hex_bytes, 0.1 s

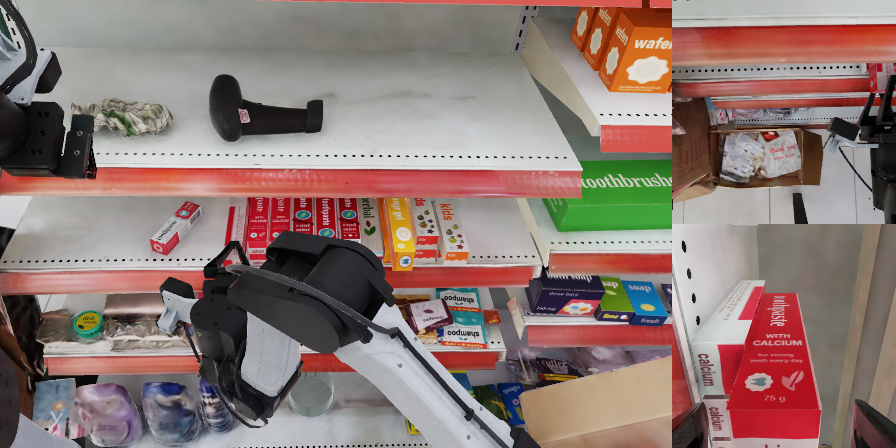R -140 658 598, -3 0 100, -2 -100 0, 66. L -308 387 487, -2 87 50, 100 2 2, 98. Camera 702, 1 69 72, 100 -2 0

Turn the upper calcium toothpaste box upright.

8027FF7F980C7FE809560800800800800800800000
